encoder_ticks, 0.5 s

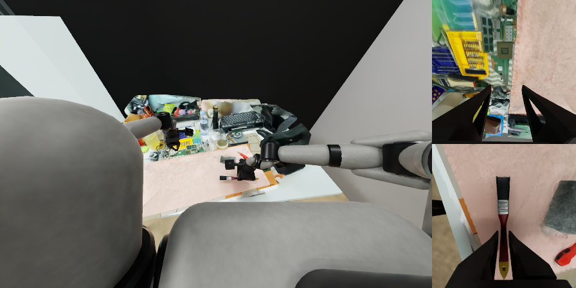R joints -48 47 -80 -114 16 46 -28, 372 -60 28, 2 29 -96, 100 -5 0, 19. L joints -45 48 -51 -88 -14 37 -68, 545 290 81, 4 1 -100, -97 -23 -4, 56. Torso joints 610. Base. Camera 63 61 591, 70 0 -72, 0 -100 0
1507,2583,1137,746,2234,2567,1731,19,1537,2599,1467,1048,1885,2471,1277,56,610,0,0,2048

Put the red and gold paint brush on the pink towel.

1520,2586,1129,767,2213,2536,1731,13,1537,2599,1467,1048,1885,2471,1277,56,610,0,0,2048
